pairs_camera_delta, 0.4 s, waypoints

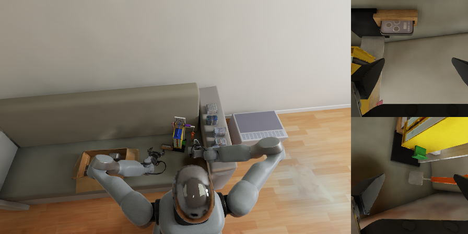R 123 237 1417, -35 -2 94, 3 -100 -1, 98. L -144 262 1504, 17 -31 94, -98 -13 14, 98. Camera 1534, -3 -56 -83

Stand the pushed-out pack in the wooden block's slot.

done
